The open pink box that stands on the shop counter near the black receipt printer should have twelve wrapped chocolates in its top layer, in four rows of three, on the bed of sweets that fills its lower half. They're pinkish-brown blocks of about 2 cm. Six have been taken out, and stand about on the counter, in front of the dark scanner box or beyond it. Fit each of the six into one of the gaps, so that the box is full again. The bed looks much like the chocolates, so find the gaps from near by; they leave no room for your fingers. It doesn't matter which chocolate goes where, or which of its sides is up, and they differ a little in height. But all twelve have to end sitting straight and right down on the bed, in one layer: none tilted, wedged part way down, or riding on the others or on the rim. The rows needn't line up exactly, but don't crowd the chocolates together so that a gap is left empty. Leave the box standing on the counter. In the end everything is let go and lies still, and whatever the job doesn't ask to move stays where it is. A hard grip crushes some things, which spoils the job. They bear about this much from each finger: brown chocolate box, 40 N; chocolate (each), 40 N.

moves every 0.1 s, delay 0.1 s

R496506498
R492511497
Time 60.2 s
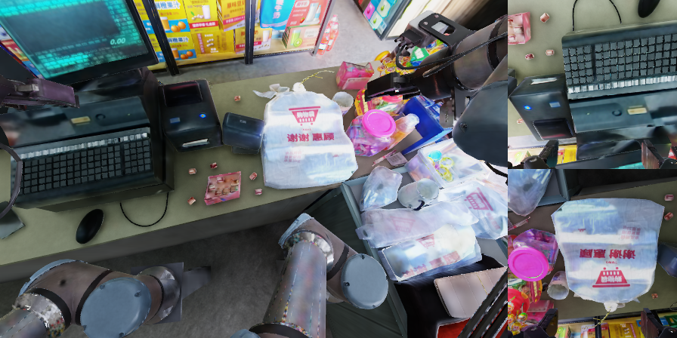C566 R573591333492588547401497489088 L405587317495586550400499491087

R479527492
R467541487499500500500
R453560481497500499500
R442575476496500499500
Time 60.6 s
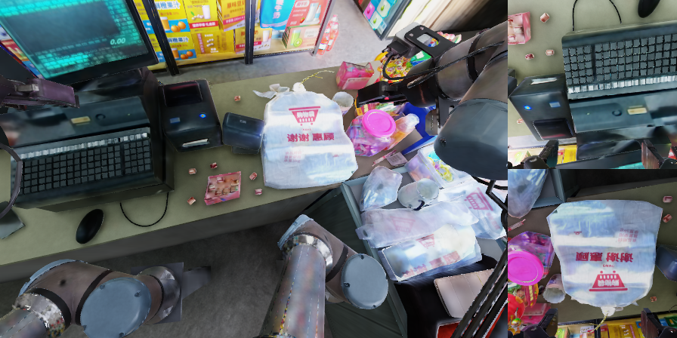C566 R569596332492588547401497489088 L405587317495586550400499491087

R434586472494501498481
R430592470493501498481
R427595469491501498465
R426596468491501498465
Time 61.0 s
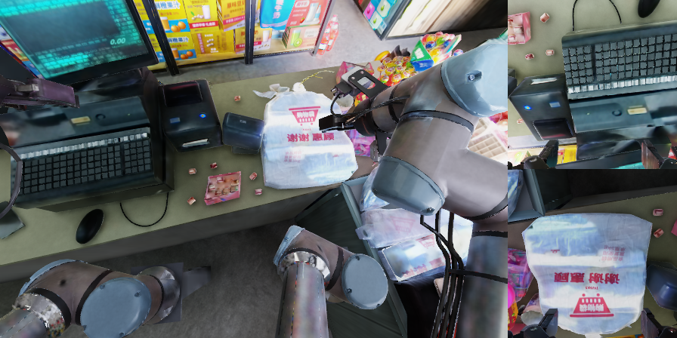C566 R554616326493590543401498489082 L405587317495586550400499491087

R426597468490501498466
R426598467490501498473
R427599467490501497484
R428599467491501497489
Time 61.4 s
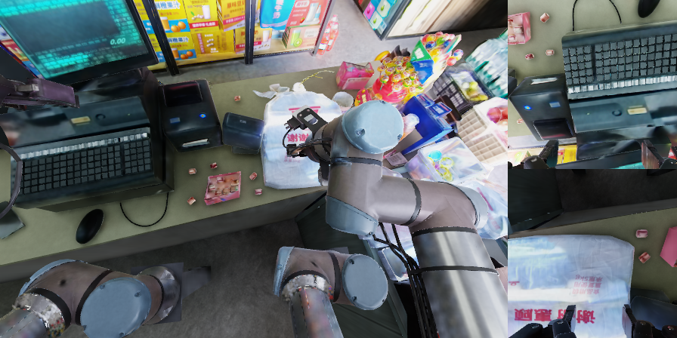C566 R536639319495593535400498490049 L405587317495586550400499491087

R432597469493501498500
R436594471494501498500
R447584475496501499500
R456575479
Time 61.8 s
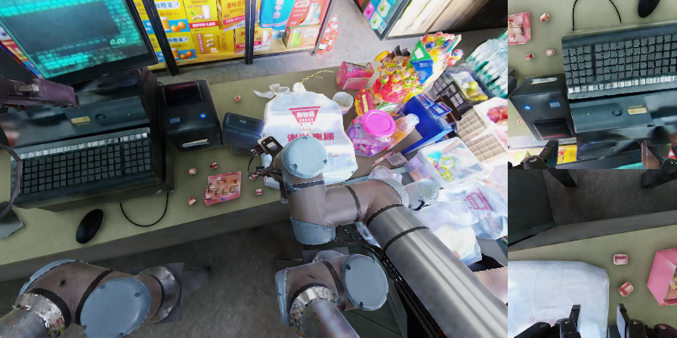C566 R520662312497596529400500491042 L405587317495586550400499491087

R470558484
R480545489
R488529493
R494517496
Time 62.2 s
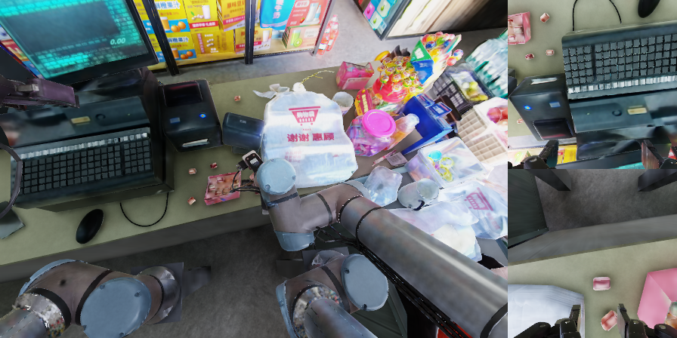C566 R511677308498596528400500492042 L405587317495586550400499491087

R497509497
R499505498
R499503499
hold
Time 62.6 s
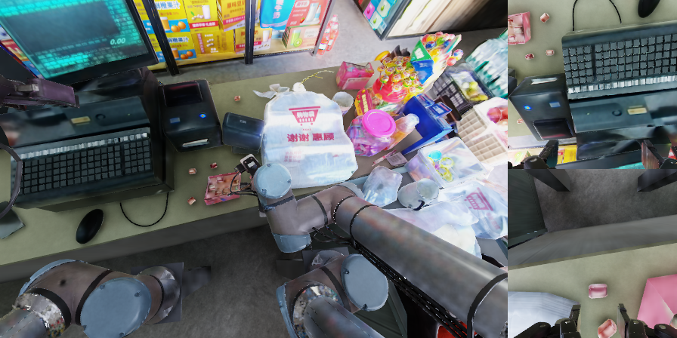C566 R510680307498596528400500492042 L405587317495586550400499491087

hold
hold
hold
hold
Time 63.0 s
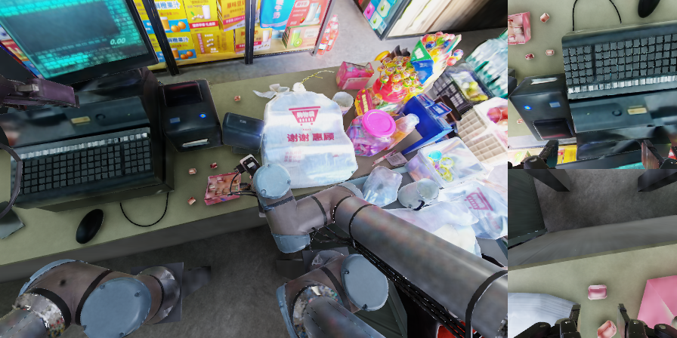C566 R510681307498596528400500492042 L405587317495586550400499491087

hold
R501506499
R501514498500499500500
R501523498500498500500
R501530498
R501528499
R501524499
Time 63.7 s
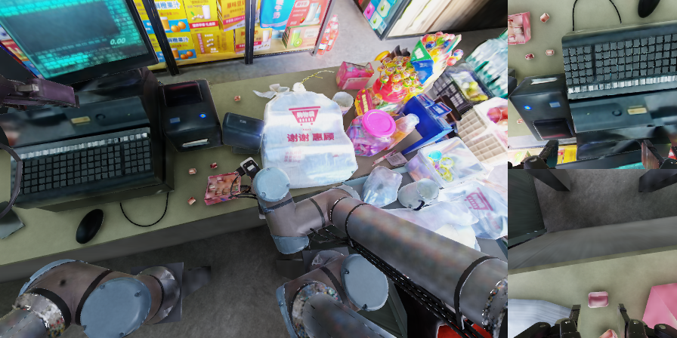C566 R510685307498596528400500491042 L405587317495586550400499491087

R500516499
R500510499
R500505500500499500460
R500502500500499500460
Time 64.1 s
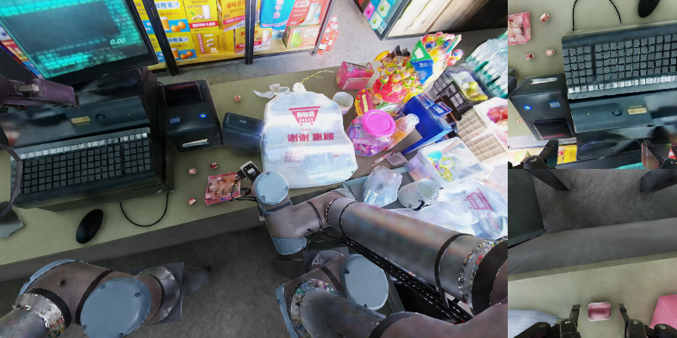C566 R510690307497596528400500490042 L405587317495586550400499491087

R500501500500499500460
hold
R500500500500500500471
R500500500500500500478
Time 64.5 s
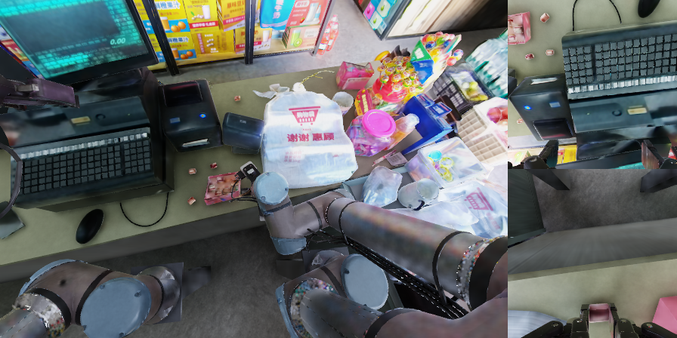C566 R510690307497596528401500490023 L405587317495586550400499491087

R500500500500500500478
R500493500500500500478
R500486500
R497466501
R493447503
R476429505500499500490
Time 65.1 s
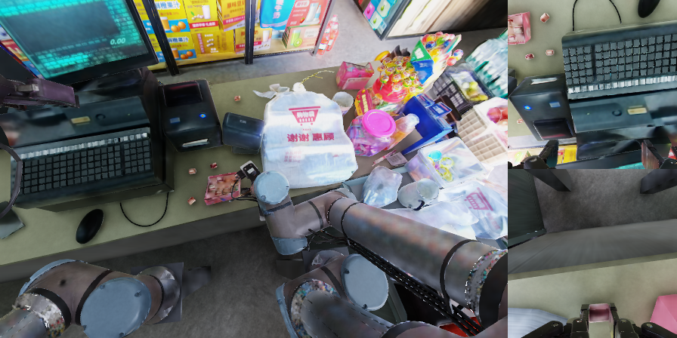C566 R510687306497596527401500489023 L405587317495586550400499491087

R461416507500497500490
R436426510500496500490
R416439512501494500490
R405463514501494500490
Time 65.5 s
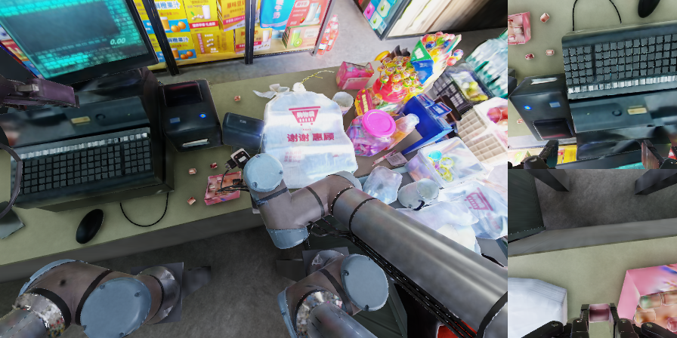C566 R502671308497596527401500488023 L405587317495586550400499491087

R399484514501495500490
R411504512500496500490
R424518510
R446523507
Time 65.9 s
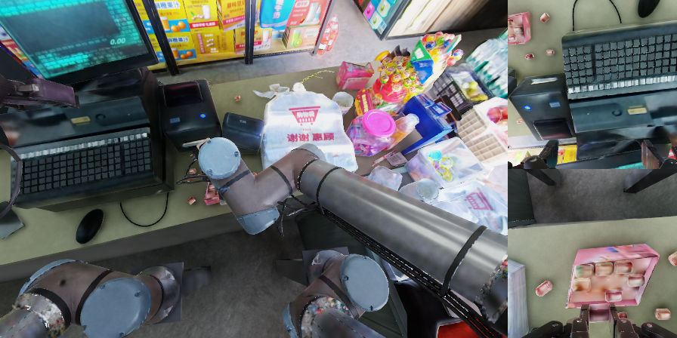C566 R480665311496596527401500483023 L405587317495586550400499491087

R465523505
R480517503
R489510502
R494505502
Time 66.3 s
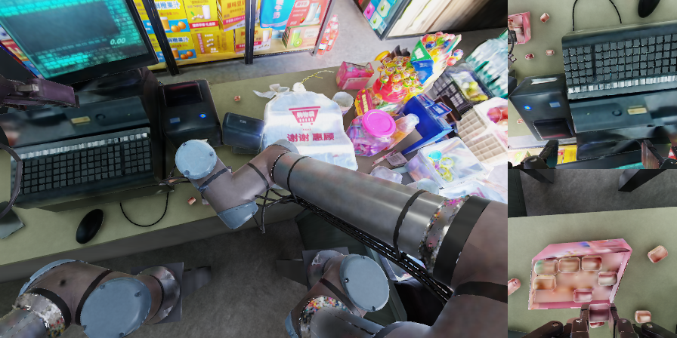C566 R470670312496596527402500482023 L405587317495586550400499491087

R496502502
R498500501
R498499501
R499498501
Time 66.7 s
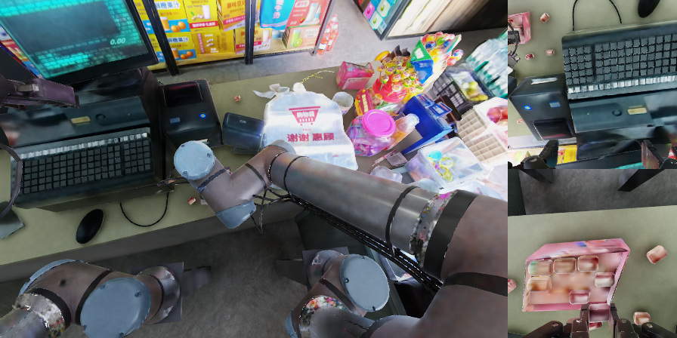C566 R468672313495596527402500482023 L405587317495586550400499491087

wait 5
R500501499
R500502499
R500504499
R500506499
R500510499
R501513498
R501514498
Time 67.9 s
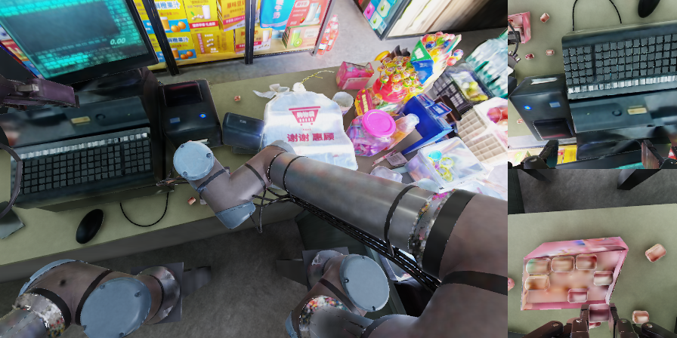C566 R468672313495596527402500482023 L405587317495586550400499491087

R501514499
R501512499
R501510499
R501508499
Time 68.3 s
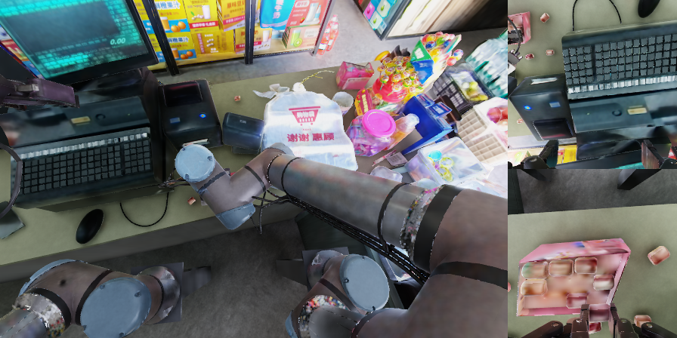C566 R468675313495596527402500482023 L405587317495586550400499491087

R501506499
R501504499500500500514
R500503499500500500510
R500502499500500500510
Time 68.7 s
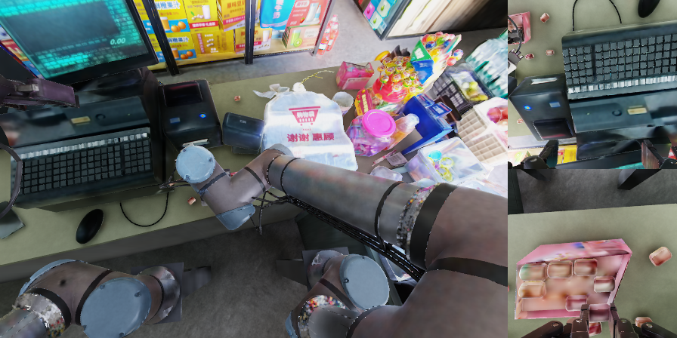C566 R468676313495596527402500482023 L405587317495586550400499491087

R500502499500500500510
R500501499500500500508
hold
hold
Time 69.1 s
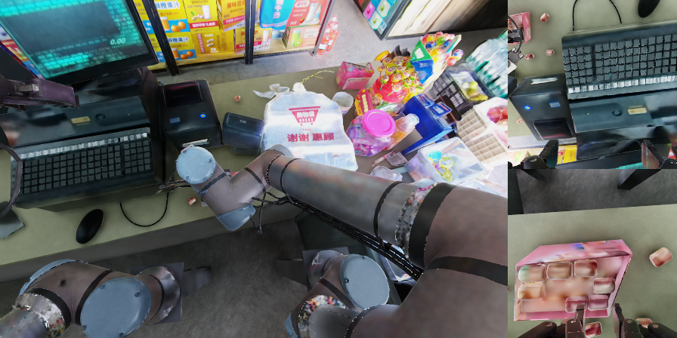C566 R468676313495596527402500482033 L405587317495586550400499491087

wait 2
R500493501
R500486502
R498473516499498500500
R496461530498496500500
R493474550492488498509
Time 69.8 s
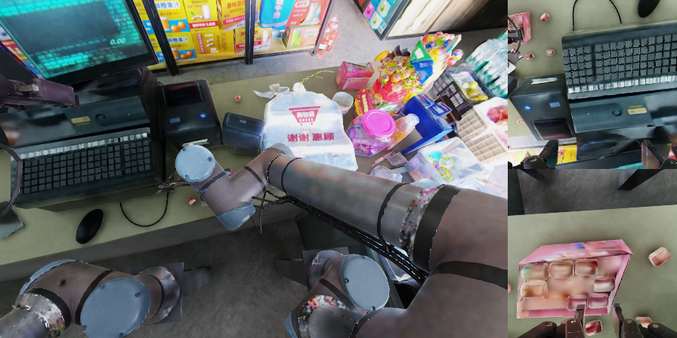C566 R468674313495596527402500482033 L405587317495586550400499491087

R492489565487481497509
R493512559487482497509
R495532548489484497509
R497535532493490498500
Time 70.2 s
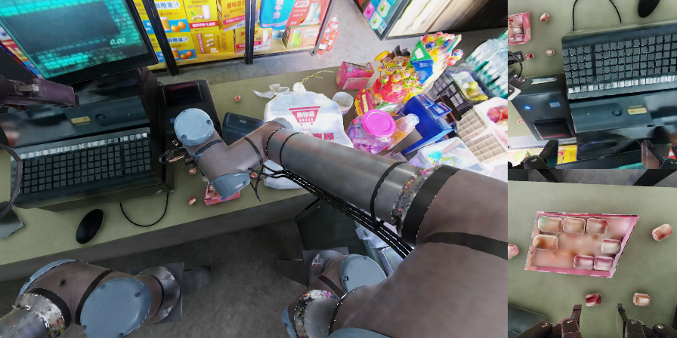C566 R466670326495598518405501470041 L405587317495586550400499491087

R498533519496494499500
R498523511498497500500
R499514506
R499507504
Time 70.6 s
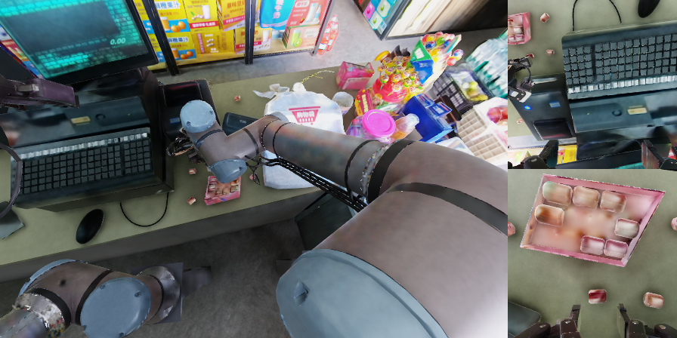C566 R466678331495599513407500464042 L405587317495586550400499491087

R499503502
hold
hold
hold
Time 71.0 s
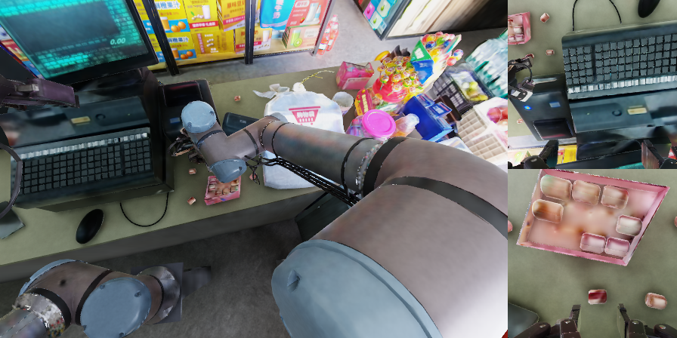C566 R466680332495599513407500464042 L405587317495586550400499491087

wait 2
R500507500
R501514500
R501523499
R501531498
R501529498500500499496
R501525499
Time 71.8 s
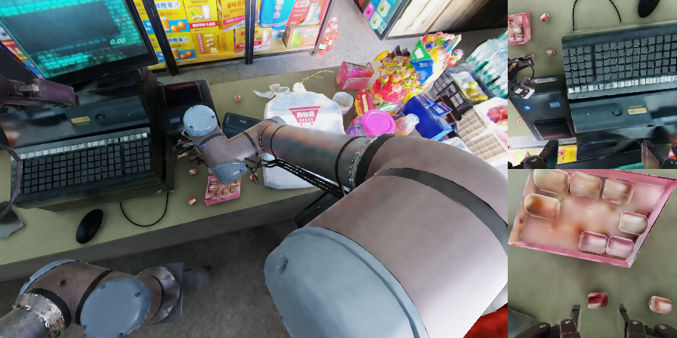C566 R466684332495599513407500464042 L405587317495586550400499491087

R501518499
R501511498
R501506498500500500461
R501503498500500500463
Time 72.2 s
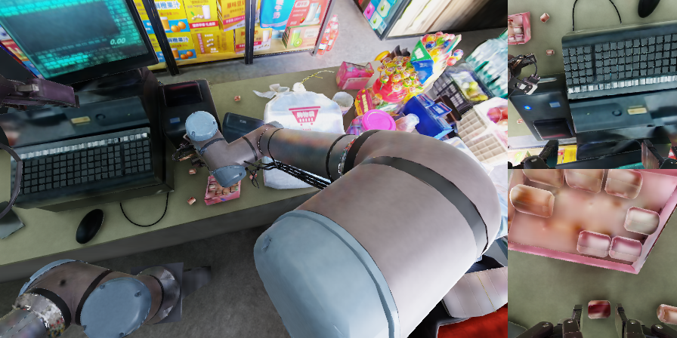C566 R466689332495599513407500464038 L405587317495586550400499491087

R500501499500500500463
R500501499500500500463
R500501499500500500475
R500501499500500500477
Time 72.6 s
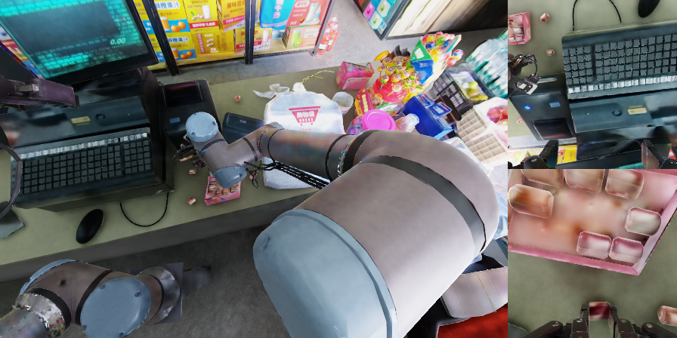C566 R466689332495599513407500464023 L405587317495586550400499491087

R500501499500500500477
R500500499499500500477
R500498499
R500497499
R500496499
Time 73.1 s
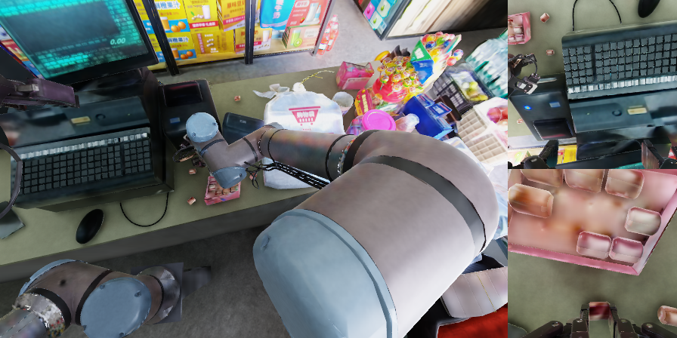C566 R466689332495599513407500464023 L405587317495586550400499491087

R501494499
R500491500
R500488501
R500485502
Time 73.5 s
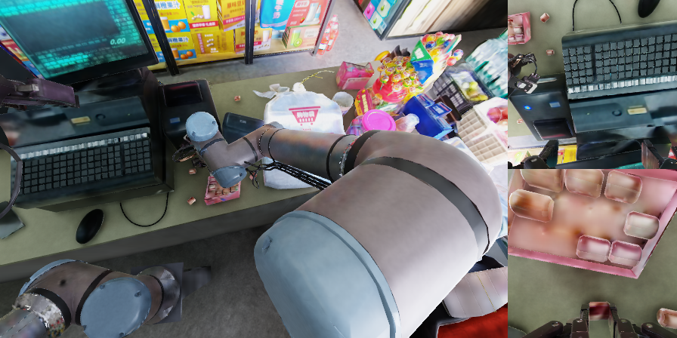C566 R466689331495599512407500464023 L405587317495586550400499491087

R499482501
R499480501
R499477501
R499475500501498500490
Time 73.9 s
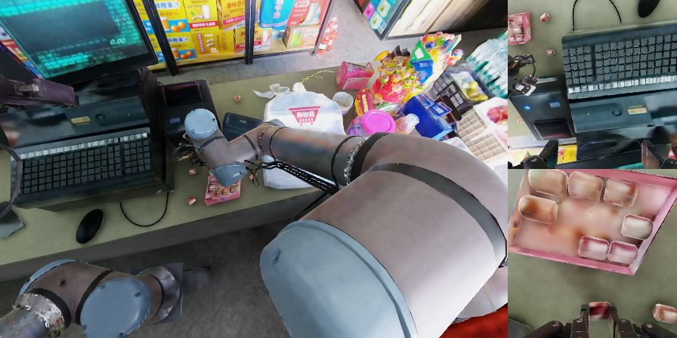C566 R466686331495599512407500464023 L405587317495586550400499491087

R499473499501492500490
R499471498501486500490
R499469496501474500490
R499468495501464500490
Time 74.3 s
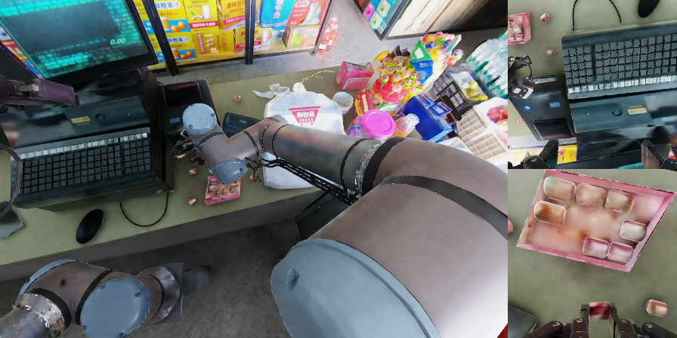C566 R466680331495599512409500458023 L405587317495586550400499491087

R499467493500451501490
R500466491500440501490
R500467487500429501490
R500467484500421501490
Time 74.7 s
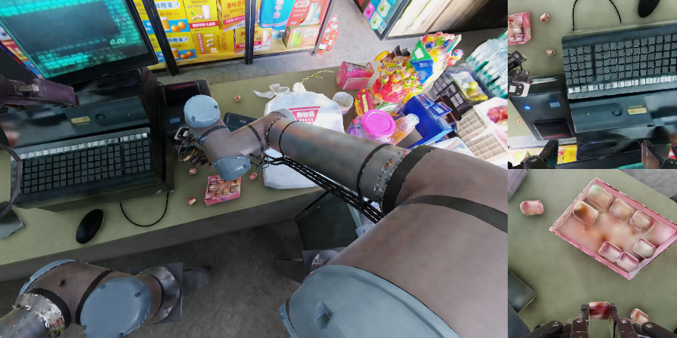C566 R466673329490599509431500428023 L405587317495586550400499491087

R500470481501413501490
R500472478501408501490
R501476474501404501490
R501480471500400501490
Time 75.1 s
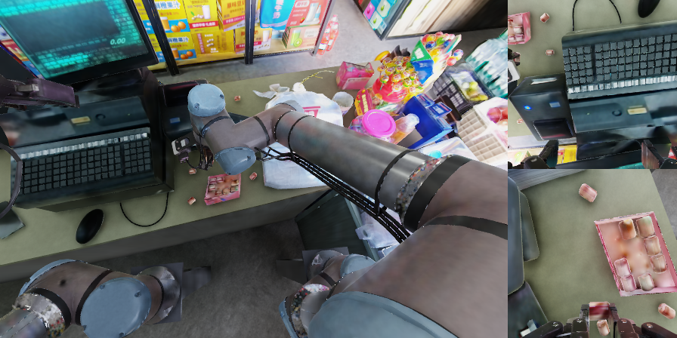C566 R466667324487599501490499401023 L405587317495586550400499491087

R502484468500399501490
R502488466500398501490
R502491465500401501490
R502494465500405501490
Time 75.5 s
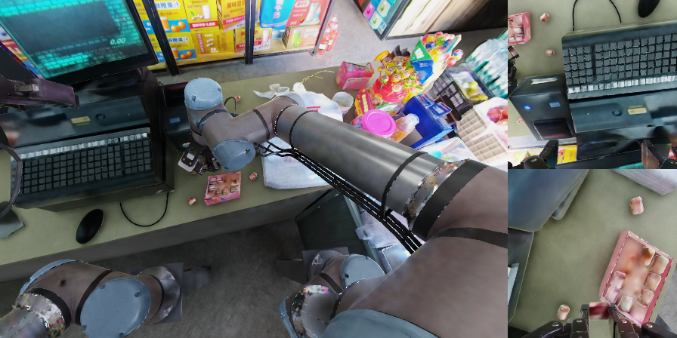C566 R467664318489599492557499418023 L405587317495586550400499491087

R502496466500415501490
R502498468500424501490
R501500471500438501490
R501502474500450500490
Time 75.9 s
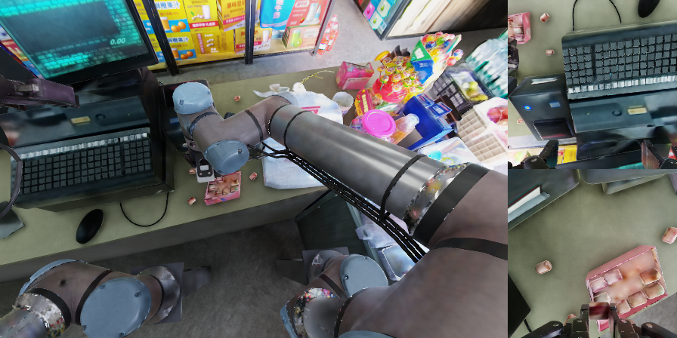C566 R467664310497599486597500475023 L405587317495586550400499491087

R501504478500463500490
R502506479500472500490
R502508482500481500490
R501508484500487500490
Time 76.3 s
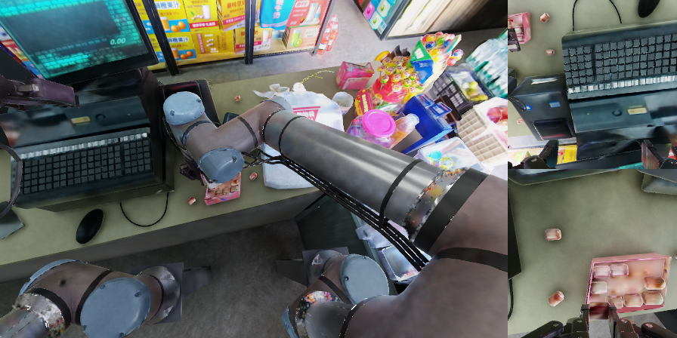C566 R467665304502599486600500510023 L405587317495586550400499491087

R501509488500493500490
R500509490501496500490
R500509493
R500509494
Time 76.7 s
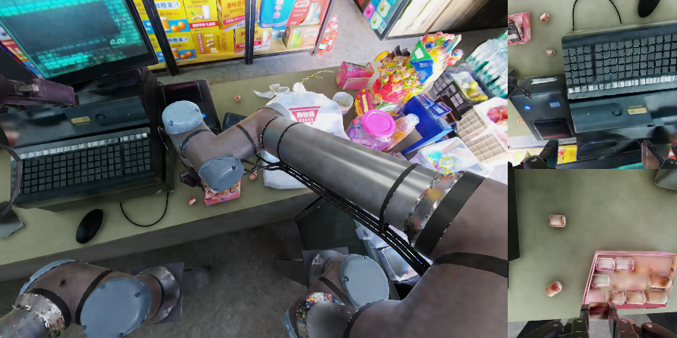C566 R468667301503599486598500517023 L405587317495586550400499491087

R500509496
R500508497
R500507498
R500506499
